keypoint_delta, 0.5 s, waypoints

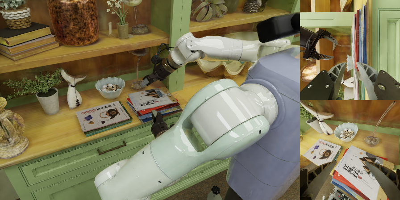R -9 532 941, -60 74 32, 60 15 78, 78. L 14 625 807, -29 1 96, 0 100 -1, 26. Camera 677, 0 56 83, 100 0 0

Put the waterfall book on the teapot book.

R500500500500500500500500500 L553496529503493501502502500
